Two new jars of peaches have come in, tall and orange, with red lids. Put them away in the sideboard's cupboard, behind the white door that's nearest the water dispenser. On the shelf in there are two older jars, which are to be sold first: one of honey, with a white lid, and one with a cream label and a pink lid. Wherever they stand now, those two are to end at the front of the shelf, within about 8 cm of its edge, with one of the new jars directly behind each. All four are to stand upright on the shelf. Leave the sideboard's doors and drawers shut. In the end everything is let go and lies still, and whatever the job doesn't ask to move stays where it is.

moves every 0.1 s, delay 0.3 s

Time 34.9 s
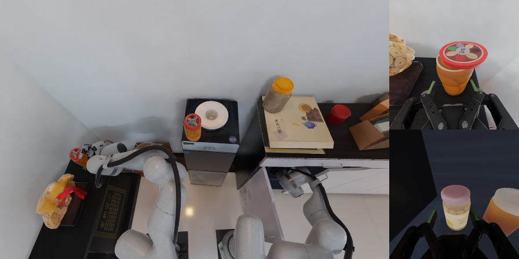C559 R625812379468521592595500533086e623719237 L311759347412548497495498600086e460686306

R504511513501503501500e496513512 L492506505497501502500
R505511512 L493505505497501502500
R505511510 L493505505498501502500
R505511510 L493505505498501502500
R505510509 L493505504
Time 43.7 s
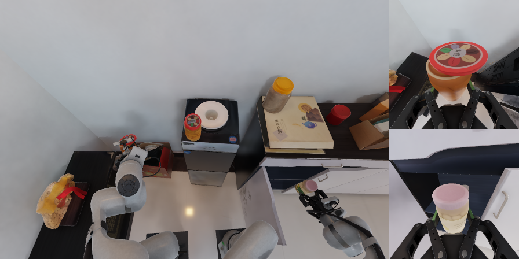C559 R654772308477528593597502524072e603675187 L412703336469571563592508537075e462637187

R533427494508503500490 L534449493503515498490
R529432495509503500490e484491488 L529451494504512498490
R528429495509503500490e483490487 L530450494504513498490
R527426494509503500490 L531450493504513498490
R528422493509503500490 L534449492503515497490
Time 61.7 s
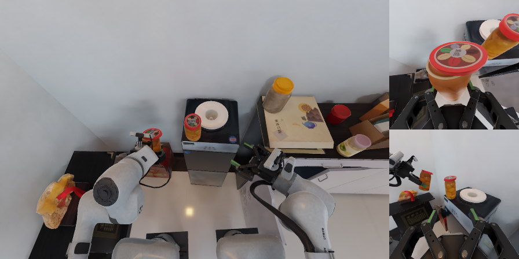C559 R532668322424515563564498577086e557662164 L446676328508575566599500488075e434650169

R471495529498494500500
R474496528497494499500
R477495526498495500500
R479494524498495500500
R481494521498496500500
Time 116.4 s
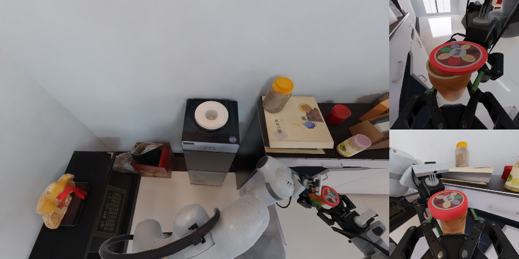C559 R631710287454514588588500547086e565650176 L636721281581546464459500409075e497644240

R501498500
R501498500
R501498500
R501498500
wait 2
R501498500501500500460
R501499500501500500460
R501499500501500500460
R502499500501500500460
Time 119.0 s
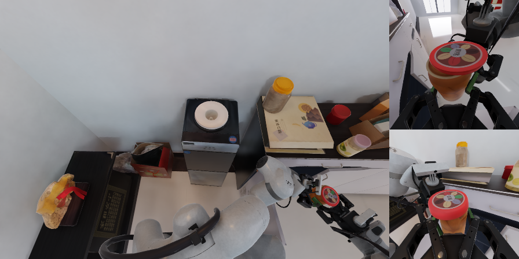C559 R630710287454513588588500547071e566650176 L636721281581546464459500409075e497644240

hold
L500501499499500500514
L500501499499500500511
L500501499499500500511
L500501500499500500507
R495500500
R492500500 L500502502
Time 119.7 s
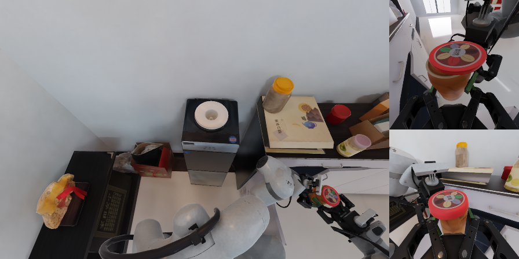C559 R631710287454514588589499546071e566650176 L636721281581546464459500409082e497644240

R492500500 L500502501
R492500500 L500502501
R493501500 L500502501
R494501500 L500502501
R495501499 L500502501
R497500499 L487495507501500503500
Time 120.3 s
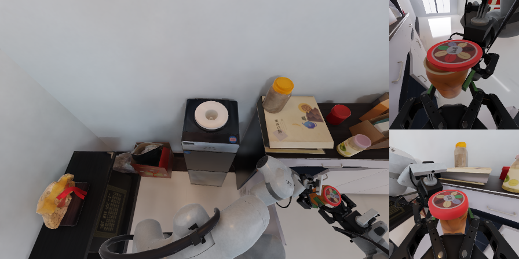C559 R632709288454514588589498546071e566650176 L636721281581546463459500409086e497644241

R499500498 L475488512502500505500
R500500498 L464481517503500507500
R500500498 L464478513503500505500
R500500498 L459474509502499505500
R500500498 L455475505502498506500
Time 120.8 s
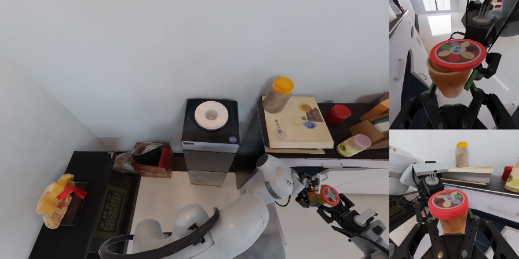C559 R631710288453513587588499547071e566650176 L634721284580549464459500409086e495643241

L451476505502497508500
L458480502502497507500
R502514505499502501490 L458482500501493507500
R504528511 L456486499501489508500
R507541516499504501490 L453487498501486509500
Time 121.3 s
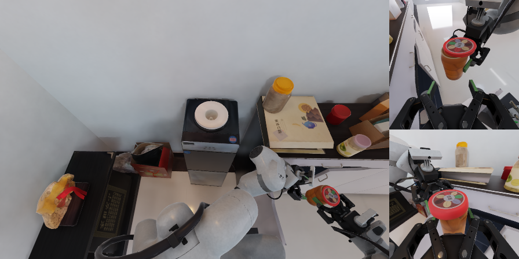C559 R631710287454514588588499547071e566650176 L621714290576556468461499408086e486637241

R508535515500503500490 L463488495501490506500
R509538518501503499490 L463488493500489505500
R511539519502503498490 L463490494500488506500
R513544520502504497490e532527494 L460491495501485507500
R511535516502503497490e526524494 L469490494501490504500
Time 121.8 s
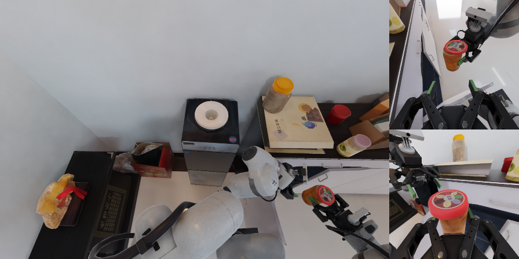C559 R631718290456515589590503544071e569652176 L608710292574564478474496403086e474630239

R511535516503503498490 L468488493500489504500
R512537517503504498490 L465489494500488505500
R514544518502504497490 L462489495500486506500
R512536514502503497490 L470488493500490503500
R512538515502503497490 L469487491500490502500
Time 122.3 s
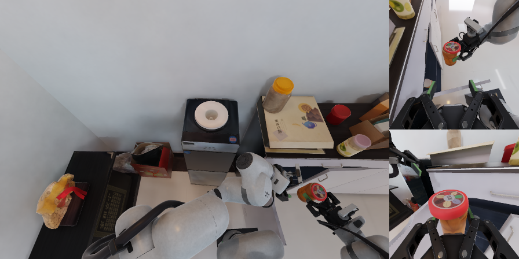C559 R634731295459515590591503541071e578658175 L598709293570571490491495401086e462626238

R516540515501504497490 L466487493501488503500
R519545515501505496490 L462487495501486505500
R518536511501503496490e524529501 L470487495501490503500
R518538512501503496490e525533501 L467485496501490502500
R520540513501504496490 L464486498501488503500
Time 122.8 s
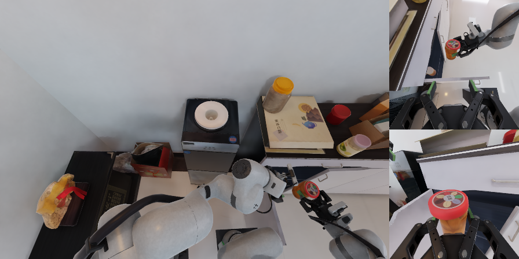C559 R635744301463513592593503537071e586666175 L587709293563577501509494401086e451624238

R522546515501505496490 L459487499501485504500
R519538511501504496490 L468488497501489503500
R518539512500503496490 L462487497501489503500
R519540511500504495490 L457487498501487505500
R520542510499504495490 L453487499501486505500e466504466
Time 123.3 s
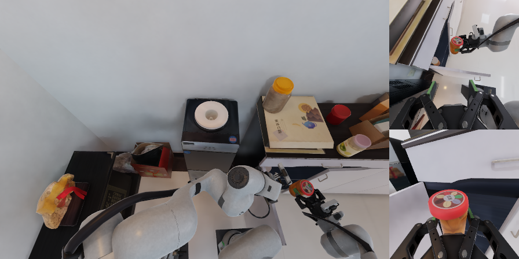C559 R637757306467513593594504533071e593677175 L576706294557581511526495404086e441623234

R519542510499504495490 L449486501501485505500
R518540509499503495490e517531508 L446486502501485505500
R518539508499503495490e515530508 L443486503501484505500
R517531505499503495490 L455488501502488503500
R517530504499503495490 L456488502502489502500
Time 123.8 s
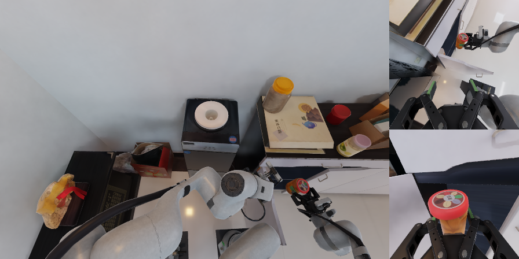C559 R639769311470512595595504529071e599687176 L562704295548585520543496410086e432624227

R517531503499503494490 L455489503502489502500
R516533503498503494490 L450489506502487502500
R515530502498502494490 L457489505503489501500
R515530503497502494490 L455488505503489501500
R515529503497502494490 L453489505503489501500
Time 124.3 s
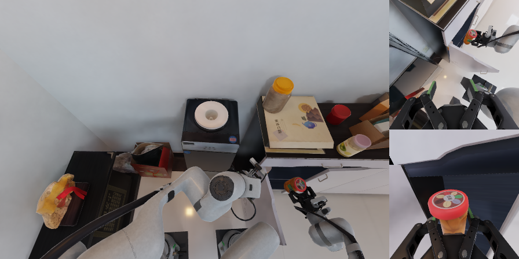C559 R641777315473510596596505527071e602697178 L547702298540588526558497418086e423626217

R515530502497502493490 L450489506503489501500
R514527500497501493490 L457489505503491500500
R514526499498501493490 L461489504504492500500
R514524498498501494490 L465490503503493500500
R513523498497502494490 L469491503503493500500
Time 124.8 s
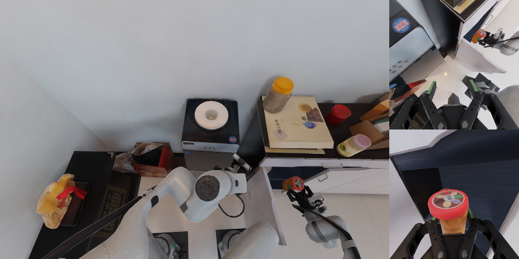C559 R643784318475511596597505524071e605703180 L531701301535589531569498428086e416630209

R513521497497501494490 L472491503503494500500
R512519497497501493490 L476491502503495500500
R512518496497501493490 L479492502503496500500
R512517495497501493490e508492511 L482492501503497500500
R511517495497501493490e509490511 L483492501503497500500
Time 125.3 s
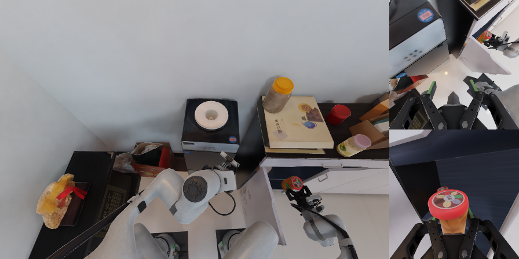C559 R644788319476510597597505523071e606707181 L521699303532589534575498434086e412633202

R511516495497501493490 L484492501503497500500
R512514495497501494490 L483492502503497500500
R513512494497501494490 L485492501503498500500
R514510494497501494490 L488493500503499500500
R514509493497502494490 L490493500
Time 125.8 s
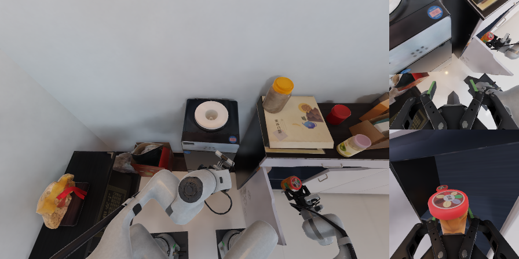C559 R643791320476510597597504523071e607708183 L517699304530589535578499437086e411635199

R513508493498502495490 L492493499
R513508493498502495490 L493493500
R513508492498502495490 L493493500
R511507493497501495490 L493494499
R507505495497500496490 L495496499
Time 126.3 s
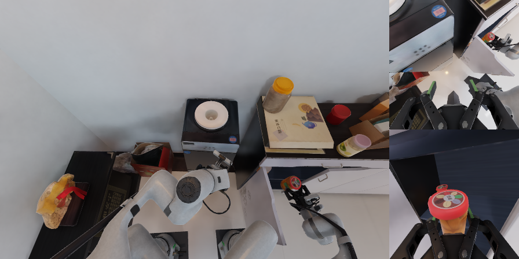C559 R644792320477511597597504523071e608708183 L515699305530589536578499438086e410636198

R502502496497499497490 L497498499
R499500497497498498490
R497499497498498499490
R497499497 L501501501
R497499497 L502501501
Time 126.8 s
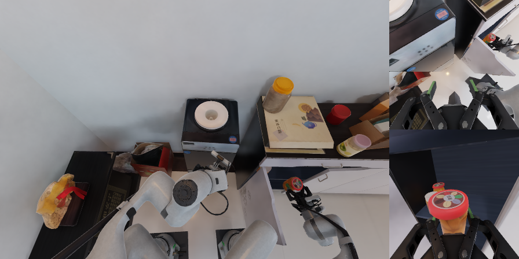C559 R648794319479512597598500521071e608708184 L513697304530588538579500438086e408638196

R496499498 L502501501
R496498499 L502501501
R496497500 L502501501
R497497500 L502501501
R498497500 L502501501
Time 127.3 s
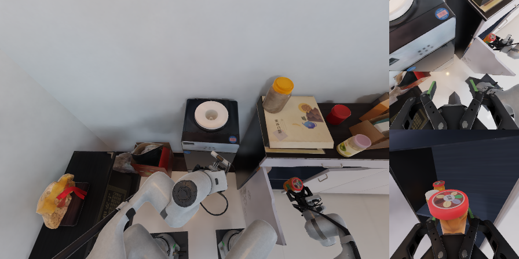C559 R648795319478515596598500522071e609705185 L513697304530588538579500438086e408638196

R499498500 L502501501
R500498499 L502501501
R501498499 L502501501
R501498499 L502501501
R501498499 L502500501
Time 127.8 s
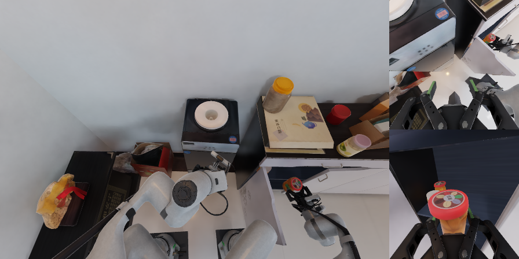C559 R647794319477514596597500523071e609705185 L513697304530588538579500438086e408638196

R501498499 L502500501
L502499501
L502498501
L502498501
L502497501
L502497501
L502498501
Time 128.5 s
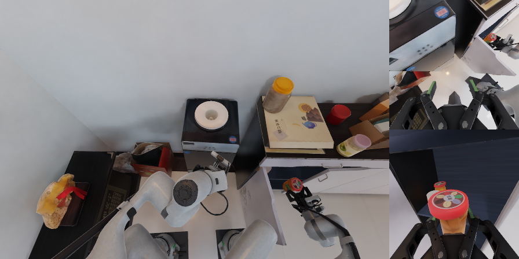C559 R647794318478514597597500522071e609705185 L513698304529588538579500438086e408638197

L501499501
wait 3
R499503516
R498504531
R498506538
R498509548
R499512553
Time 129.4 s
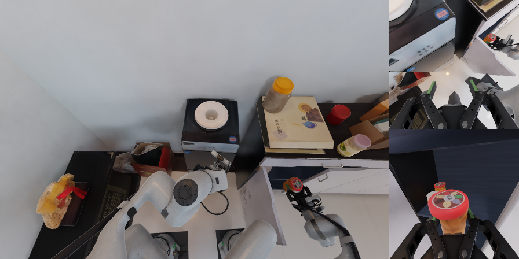C559 R647793319478513597597500523071e609705185 L513697305530588538579500438086e409637197

R502512549e518518535
R505514550e519519538
R507515551
R508515546
R508514549
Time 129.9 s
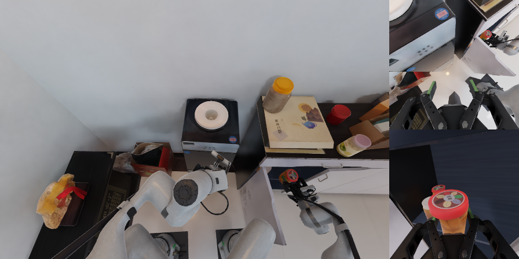C559 R643793334476514596597501524071e614709193 L513697305530588538579500438086e409637197

R507515551501503498490
R507514547501503498490e511520540
R506515550501503499490e511519544
R506516550
R506515545
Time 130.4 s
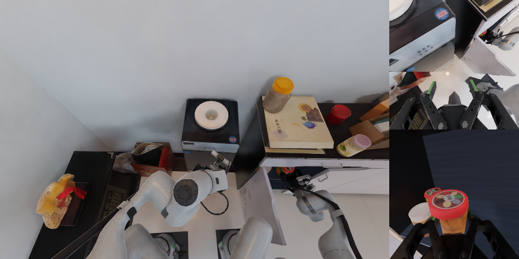C559 R643795349476515596597501524071e619712204 L513697305530588538579500438086e409637197

R507514540
R507514534501502498490
R508515528501502498490e503512530
R508515524501503498490e503510528
R507516521501502498490
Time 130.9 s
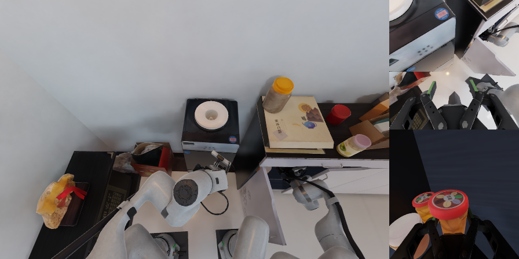C559 R642797363476515596597502524071e622715216 L513697305530588538579500438086e409637197

R505518518
R504518515
R504518513
R504518511e500508520
R503518510e500507520
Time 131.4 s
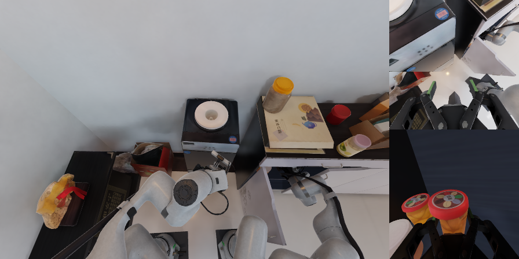C559 R643799368477515596597502523071e623716222 L513697305530588538579500438086e409637197

R503519510502501497490
R503518510501500497490
R504514510501500497490
R504511509
R504509509
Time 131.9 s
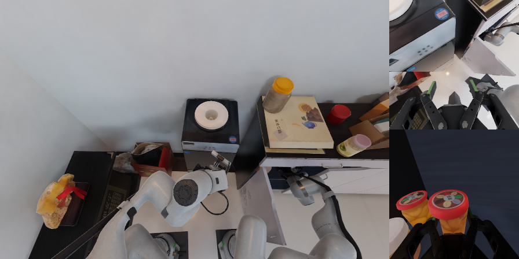C559 R642803369478514596598503522071e623717225 L513697305530588538579500438086e409637197

R504509508
R504509508
R504509508
R503508507
R502506506
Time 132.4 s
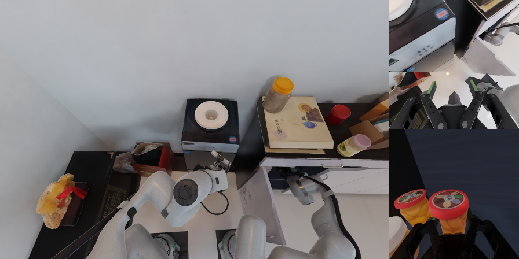C559 R643804370478515596597502522071e623718226 L513697305530588538579500438086e409637197

R501503503
hold
R501498499
R501497498
R500497498
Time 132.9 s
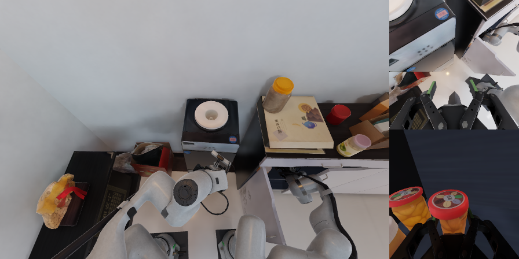C559 R643806372478514597598500522071e623720229 L513697305530588538579500438086e409637197

R500497498
R499497498
R499497498
R499497498
R499497498
R499497498
R499497498500500500515
R499498498500500500515
R498498498500499500515
R498499498499499500512
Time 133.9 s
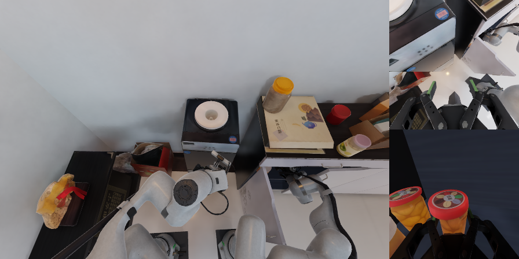C559 R644806372479514597598500522071e623720229 L513697305530588538579500438086e409637197

R497503497
R497505497
R497505498
R498506498
R499505498
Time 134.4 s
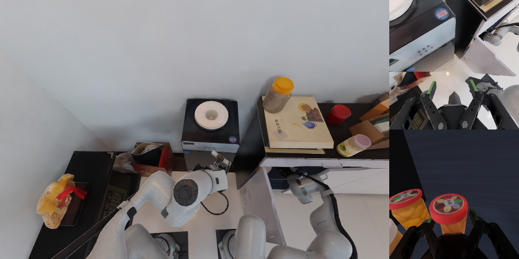C559 R644804372479512597598500522086e623720229 L513697305530588538579500438086e409637197

R500504499
R500502500
R503500489
R506498477
R508496465
